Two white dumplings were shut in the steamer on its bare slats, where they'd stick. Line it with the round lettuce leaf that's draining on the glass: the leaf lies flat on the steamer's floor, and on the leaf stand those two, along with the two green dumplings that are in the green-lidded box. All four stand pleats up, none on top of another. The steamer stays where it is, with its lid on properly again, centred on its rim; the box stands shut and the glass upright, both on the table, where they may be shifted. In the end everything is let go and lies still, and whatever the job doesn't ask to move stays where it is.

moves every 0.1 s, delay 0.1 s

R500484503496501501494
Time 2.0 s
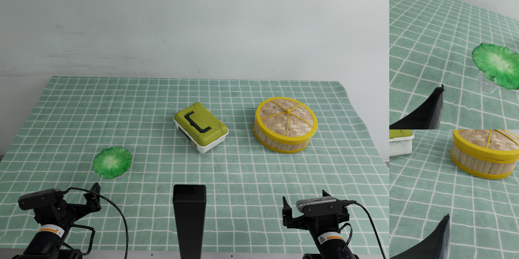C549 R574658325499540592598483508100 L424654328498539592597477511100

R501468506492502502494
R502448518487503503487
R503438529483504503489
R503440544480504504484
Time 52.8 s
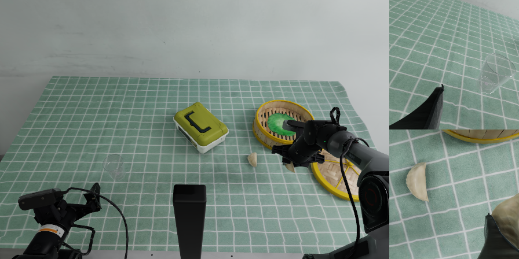C549 R575668359500597526598506479023 L424654328498539592597477511100

R500492501
R500496500
hold
hold
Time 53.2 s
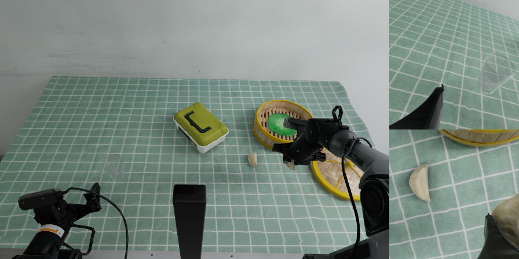C549 R575666359500596527598506479023 L424654328498539592597477511100

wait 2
R504494513501501500490
R507489526
R513485545501502500490
R518486556
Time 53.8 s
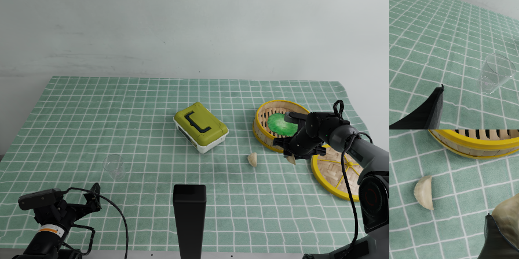C549 R576662367500596530597507479023 L424654328498539592597477511100

R522491564499503500490
R524496566499503500490
R526507566499504500490
R526515565499503500490
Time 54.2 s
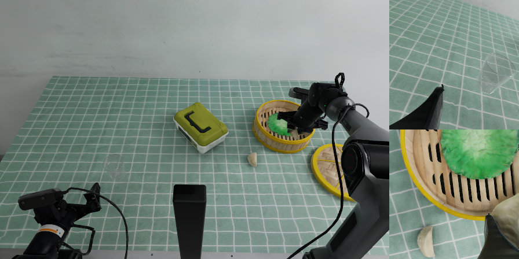C549 R585659393502595531596507474023 L424654328498539592597477511100

R521526550498503500490
R516534536497502500490
R509535519496501501490
R506533510496500501490
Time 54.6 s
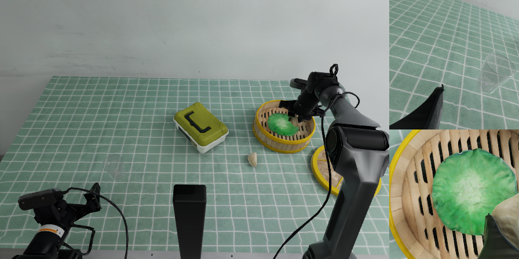C549 R589667404502596529596506472023 L424654328498539592597477511100

R504526504
R503520504
R503513504
R503509502
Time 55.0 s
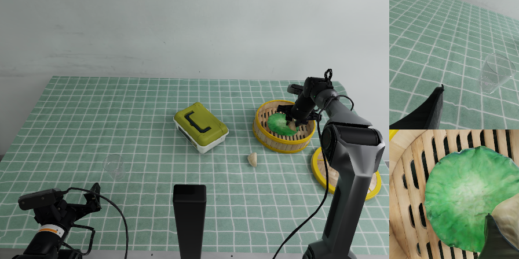C549 R590673405502596527596506472023 L424654328498539592597477511100

R503508501
R503508500
R503508500500500500514
R503507500500500500513
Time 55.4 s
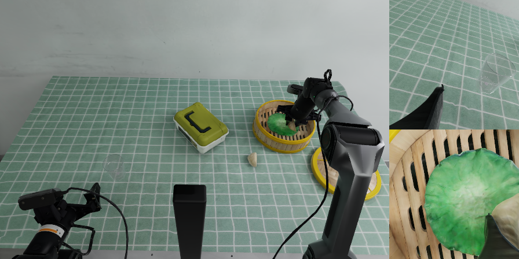C549 R590673405502596527596506472025 L424654328498539592597477511100

R503506500500500500510
R502504499
R501492498
R500481497
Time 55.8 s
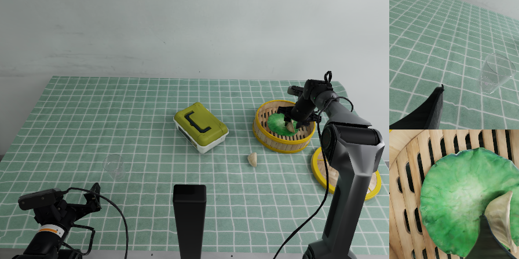C549 R590675405502596527596506472035 L424654328498539592597477511100

R499464495501500500500
R499449494503500500500
R499448495504500499505
R499455495504500499505
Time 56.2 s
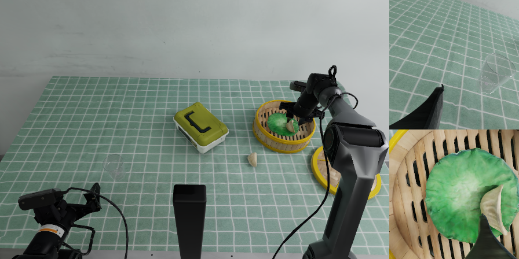C549 R590664404502596528596506472037 L424654328498539592597477511100

R500471496
R500483497
R500490498
R500491499
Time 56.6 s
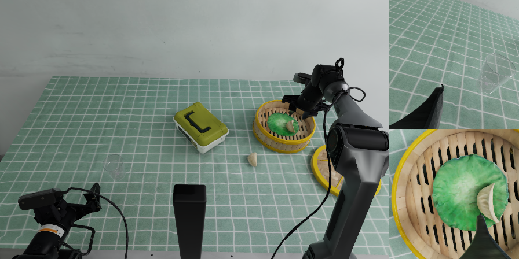C549 R590659403502596529596507473039 L424654328498539592597477511100

R500491499
R500492500
R500495500
R499497500
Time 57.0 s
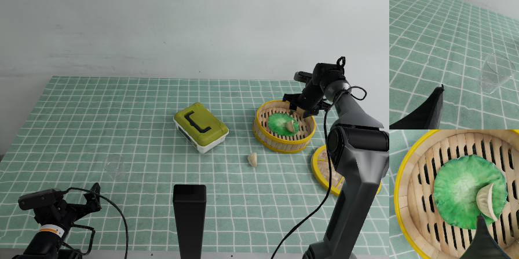C549 R590657403502595530596507473039 L424654328498539592597477511100

hold
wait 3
R489503491500499501500
R478505482
R463510469499498502500
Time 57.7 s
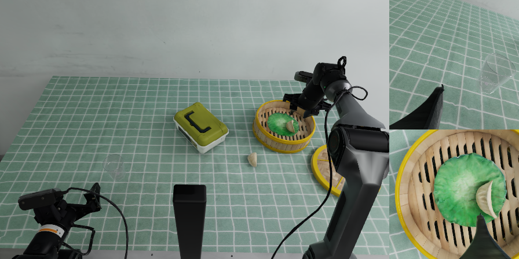C549 R588657400501596530596507473039 L424654328498539592597477511100

R451513463499496502500
R445515458499495502500
R444515456499495503500
R445515457499496503500
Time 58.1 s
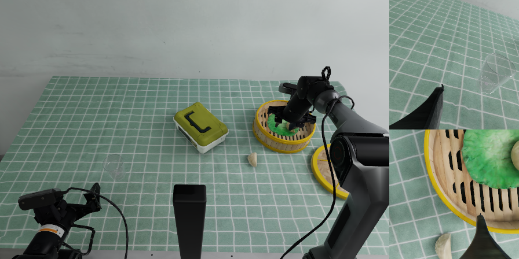C549 R570660387497596528597509478039 L424654328498539592597477511100

R447516458499496503500
R456514466500497502505
R464513472500498501505
R480508484
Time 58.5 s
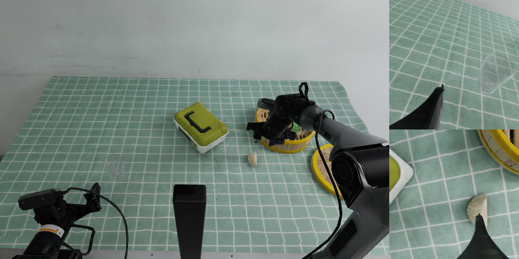C549 R553664374493596526598512482043 L424654328498539592597477511100

R492505493
R499504499
R501504500
R501504500
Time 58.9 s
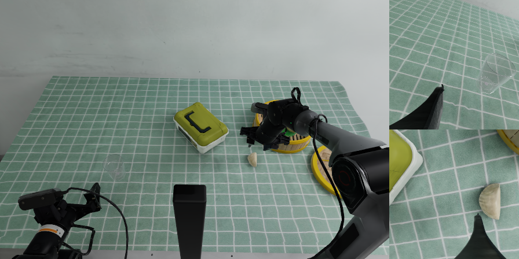C549 R551664373493596527598512482044 L424654328498539592597477511100

R501503499
R500502499
hold
hold
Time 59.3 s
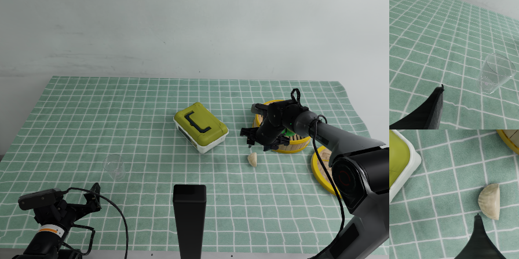C549 R551665373494596527598512482044 L424654328498539592597477511100

hold
R500511501500499500500
R499521503500498500500
R498532504500496500500
R497539505499495499500
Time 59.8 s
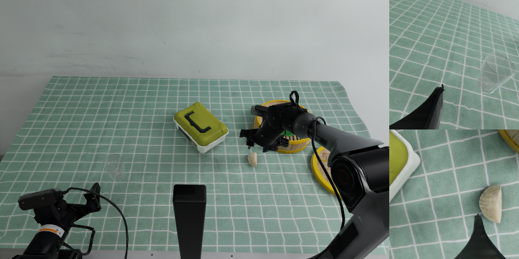C549 R551669373493596527598512483044 L424654328498539592597477511100

R497539505499496499500
R497536505499497500500
R497527503
R498521502
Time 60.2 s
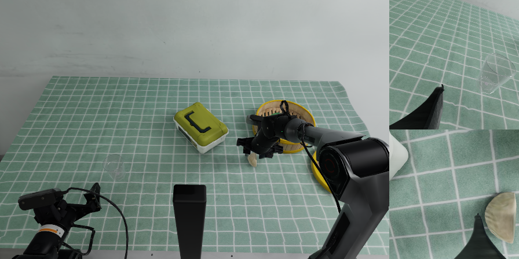C549 R550681375493596527599511486044 L424654328498539592597477511100

R499513501
R499508500
R499504500
R500503499
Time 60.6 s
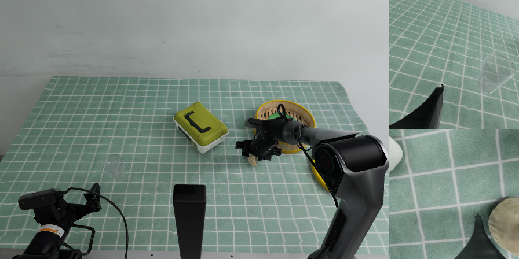C549 R550683375493596527599511487044 L424654328498539592597477511100

R500503499499499500460
R500503499499499500460
R500503499499500500472
R500503499499500500478
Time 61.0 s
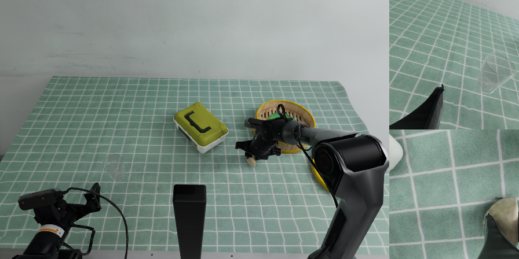C549 R550683375493596527599511488023 L424654328498539592597477511100

R500502499499500500478
R500502499500500500478
R500491498
R501480496
R502464494
R501449494
R501449497
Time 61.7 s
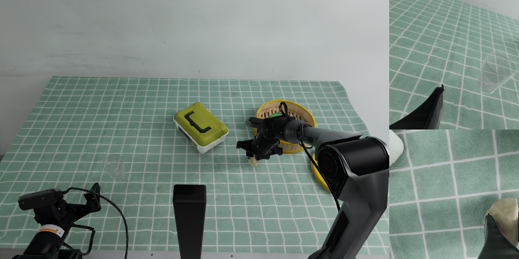C549 R551675373493597525599510487023 L424654328498539592597477511100

R500454498
R500470498
R500482499
R499488500
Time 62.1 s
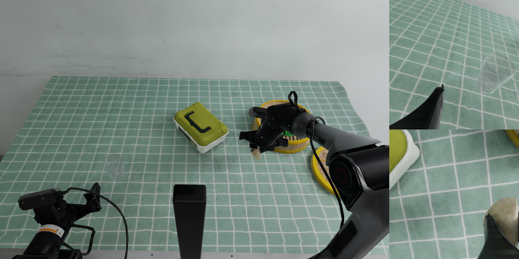C549 R551668372493597525599510487023 L424654328498539592597477511100

R499490501
R499490502
R499490502
R499491502
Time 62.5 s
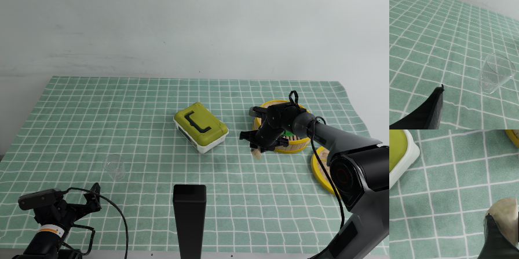C549 R551667372493596526599510487023 L424654328498539592597477511100

R499494501
R499497501
hold
hold
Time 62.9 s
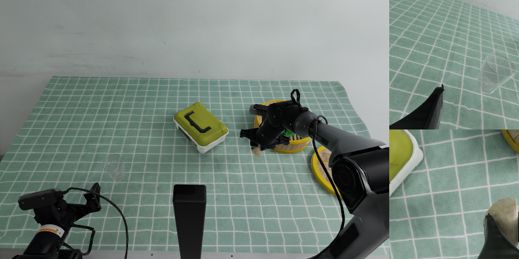C549 R551665373493596527599511488023 L424654328498539592597477511100

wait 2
R510493510499504500490
R519485521499507500490
R534482537499512500490
R546485547499516500490
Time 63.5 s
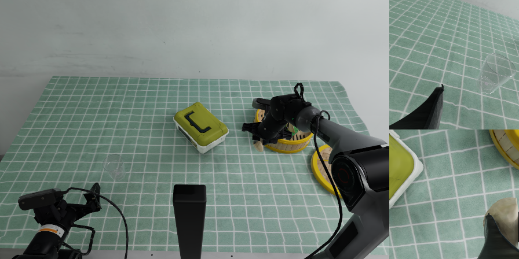C549 R555660379494596528598511482023 L424654328498539592597477511100

R554498553498518500490
R556509555497519500490
R548525547497517500490
R539536538497514500490
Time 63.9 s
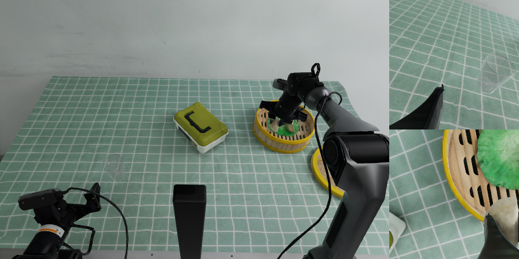C549 R573660397500596529592511463023 L424654328498539592597477511100

R523539522498509500490
R512538513499504500490
R506529508
R504524505
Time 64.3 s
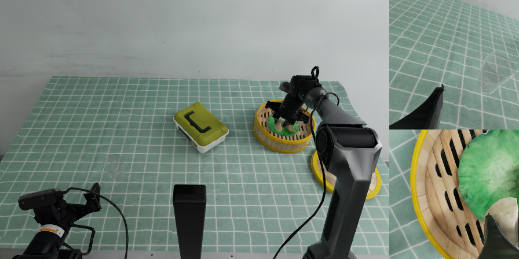C549 R577670403501596527590511457023 L424654328498539592597477511100

R505517502
R505512500
R505509500
R504508499
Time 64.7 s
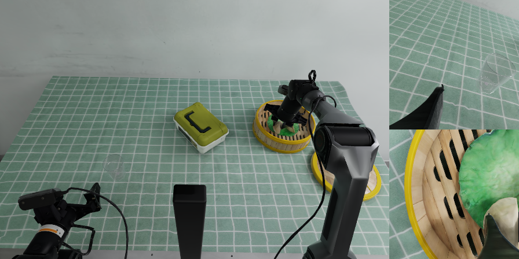C549 R578673404501596527590511457023 L424654328498539592597477511100

R504507499499502500514
R504507499499502500512
R504506499499501499509
R503505499
